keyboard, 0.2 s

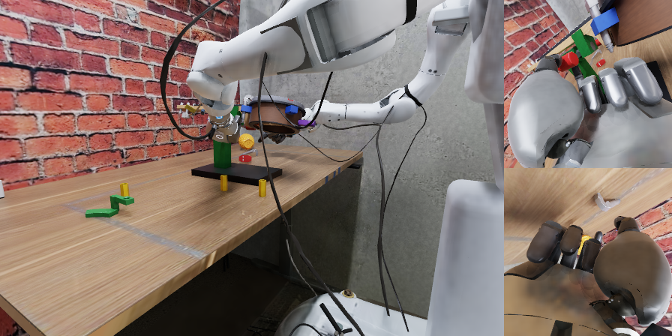R 43 166 1344, -64 76 10, -15 0 -99, 31, tips -66 -143 229, -61 -181 228, -30 -140 134, -6 -137 139, 10 -146 127. L -97 24 886, 12 -42 90, 23 89 38, 20, tips -57 155 216, -57 186 218, -28 153 120, -7 157 116, 12 161 110. Camera 242, 0 22 98, 100 0 0

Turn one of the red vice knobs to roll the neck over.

R> z3 L> d2 r7 w3 k1 e1 j1 x20
